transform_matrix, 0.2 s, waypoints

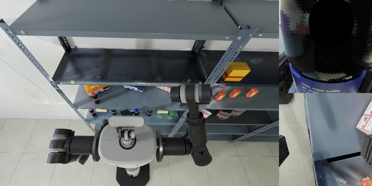R 413 -417 536, 28 2 -96, 96 -2 28, 80. L 329 -46 426, 42 -90 -9, -91 -43 1, 47. Camera -181 -48 1503, 57 -1 -82, 1 -100 2
right matrix: 0.013 0.961 0.276 0.413 1.000 -0.019 0.020 -0.417 0.025 0.276 -0.961 0.536; gripper: 0.080
left matrix: 0.051 -0.905 0.422 0.329 -0.075 -0.425 -0.902 -0.046 0.996 0.014 -0.089 0.426; gripper: 0.047

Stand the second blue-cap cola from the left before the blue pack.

right matrix: 0.012 0.961 0.276 0.413 1.000 -0.018 0.020 -0.417 0.024 0.275 -0.961 0.536
left matrix: 0.033 -0.906 0.422 0.362 -0.065 -0.423 -0.904 -0.044 0.997 0.003 -0.073 0.479; gripper: 0.032
